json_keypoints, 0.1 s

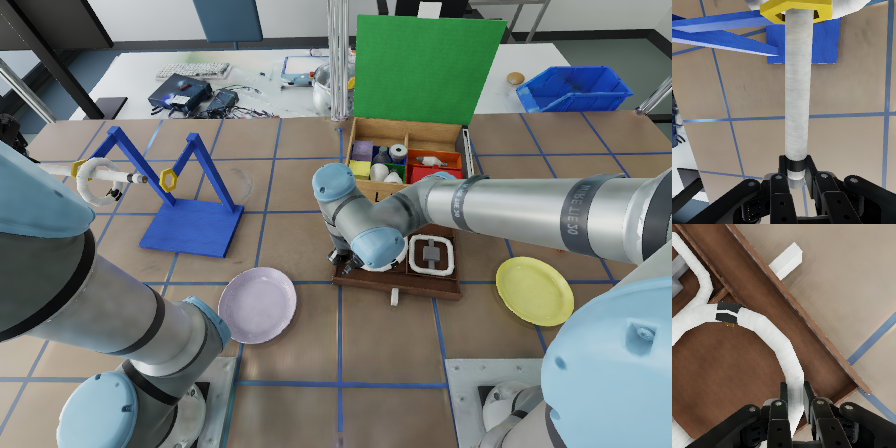R 354 -30 59, 2 -14 -99, -68 72 -12, 18. L 457 686 298, 36 12 -92, -93 13 -34, 19. Camera 1 -5 750, 55 3 -83, 1 -100 -2
{"right": {"points": [351.8, -12.6, 177.6, 367.0, -43.4, 61.1, 341.4, -16.2, 56.7]}, "left": {"points": [413.8, 671.3, 408.5, 438.6, 688.5, 290.7, 475.3, 683.4, 304.3]}}

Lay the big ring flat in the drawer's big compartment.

{"right": {"points": [370.9, -13.8, 161.9, 380.3, -39.0, 44.6, 366.5, -24.4, 42.1]}, "left": {"points": [413.8, 671.1, 408.7, 447.6, 687.2, 294.2, 466.2, 684.6, 301.1]}}
